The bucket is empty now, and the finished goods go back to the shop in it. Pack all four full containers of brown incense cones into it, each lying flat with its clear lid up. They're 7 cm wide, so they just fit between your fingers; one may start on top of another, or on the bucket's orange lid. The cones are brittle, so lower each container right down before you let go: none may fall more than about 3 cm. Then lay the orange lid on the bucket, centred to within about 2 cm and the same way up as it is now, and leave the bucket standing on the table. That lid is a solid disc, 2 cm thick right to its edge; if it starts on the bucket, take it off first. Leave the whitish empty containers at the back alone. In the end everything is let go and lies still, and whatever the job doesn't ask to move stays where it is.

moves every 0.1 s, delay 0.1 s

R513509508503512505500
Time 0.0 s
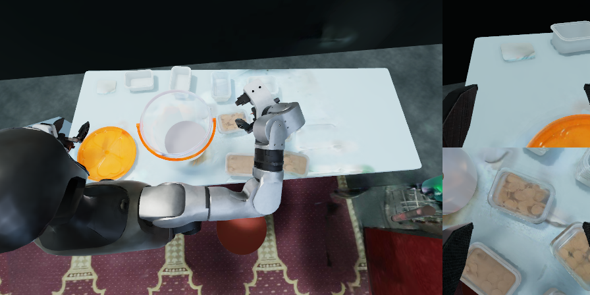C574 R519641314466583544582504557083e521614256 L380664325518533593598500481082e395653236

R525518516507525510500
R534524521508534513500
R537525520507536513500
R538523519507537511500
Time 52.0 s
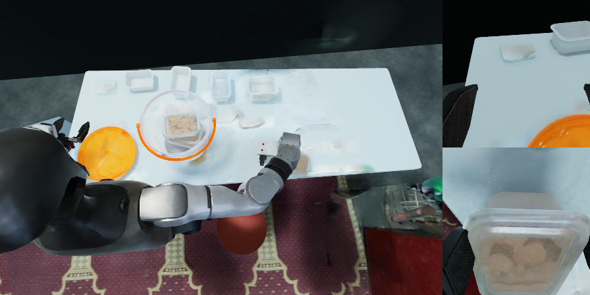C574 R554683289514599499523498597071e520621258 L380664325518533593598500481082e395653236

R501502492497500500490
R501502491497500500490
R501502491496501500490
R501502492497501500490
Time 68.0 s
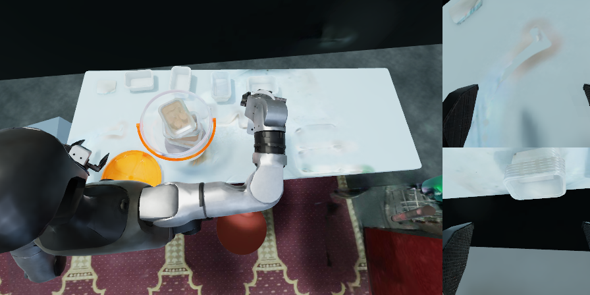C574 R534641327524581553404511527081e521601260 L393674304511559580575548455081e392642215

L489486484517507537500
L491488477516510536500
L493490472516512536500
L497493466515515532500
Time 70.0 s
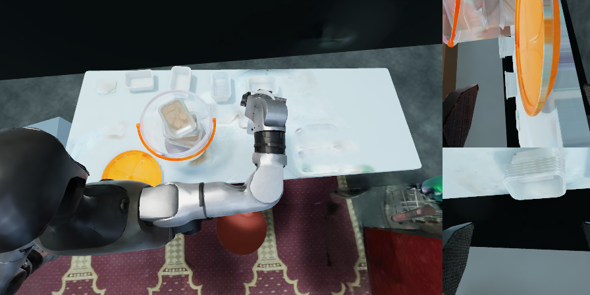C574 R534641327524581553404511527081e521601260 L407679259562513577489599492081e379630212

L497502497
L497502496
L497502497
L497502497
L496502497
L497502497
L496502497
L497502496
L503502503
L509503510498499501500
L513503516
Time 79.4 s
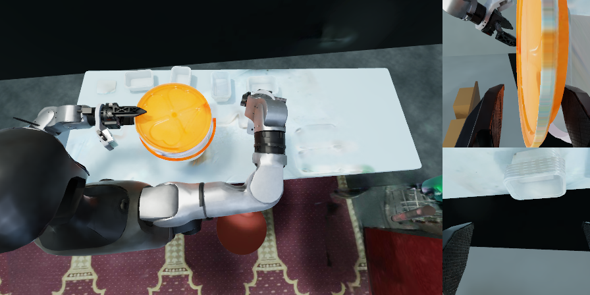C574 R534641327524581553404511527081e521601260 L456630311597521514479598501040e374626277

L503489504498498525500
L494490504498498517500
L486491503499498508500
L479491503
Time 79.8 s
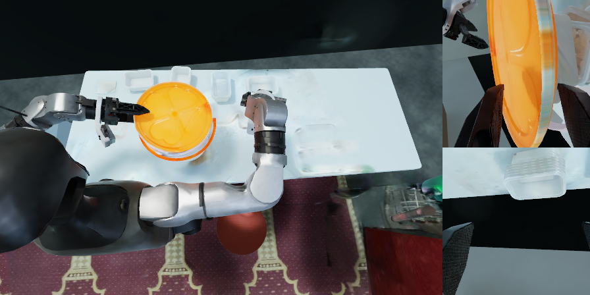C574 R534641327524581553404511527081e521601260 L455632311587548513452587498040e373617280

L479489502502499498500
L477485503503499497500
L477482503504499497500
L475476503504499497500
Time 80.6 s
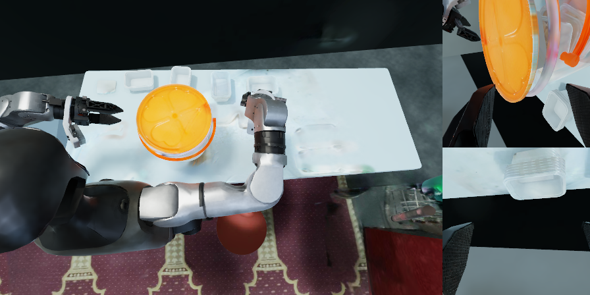C574 R534641327524581553404511527081e521601260 L440629309586549512451587497064e367613273

L499486506504499497508
L500487506504499497500
L500487507504498497500
L499488507504498498500
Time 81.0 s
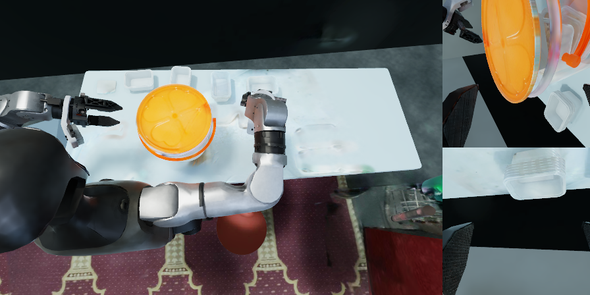C574 R534641327524581553404511527081e521601260 L440628309586549512451587497081e367613273

L499488507504498498500
L499488507503498498500
L499489507503498498500
L499489507503498498500
L499488506504498498500
L500488506504499498500
L499488507503498498500
L500488507503498498500
L500488506503498498500
L500488507504498498500
L499488506504499497500
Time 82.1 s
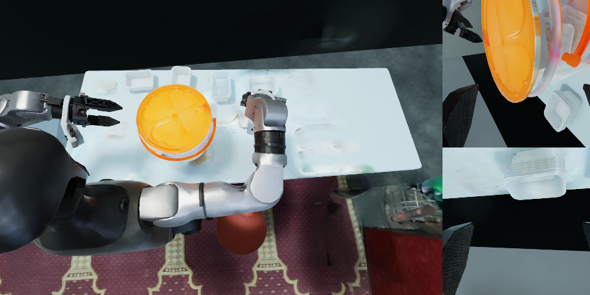C574 R534641327524581553404511527081e521601260 L440628309586549512451587497081e367613273

L499488506504499498500
L499488506504499498500
L500489507503498498500
L500488507504498498500
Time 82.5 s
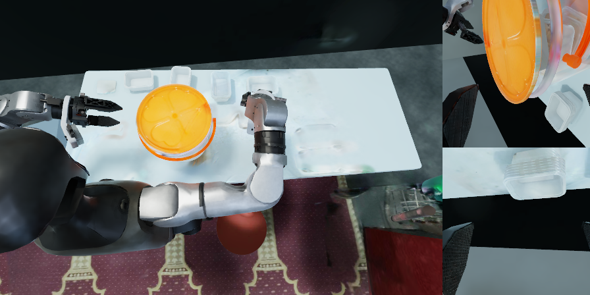C574 R534641327524581553404511527081e521601260 L440628309587549512451587498081e367613273

L499488507504498498500
L499488507504498498500
L499489507504498498500
L499489507504498498500
L499489507504498498500
L499489507503498498500
L499489507503498498500
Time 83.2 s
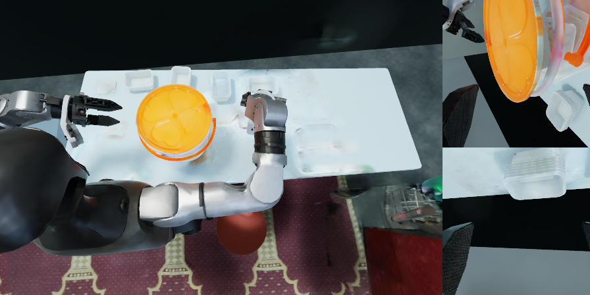C574 R534641327524581553404511527081e521601260 L440628309587548512452588498081e367613273

done
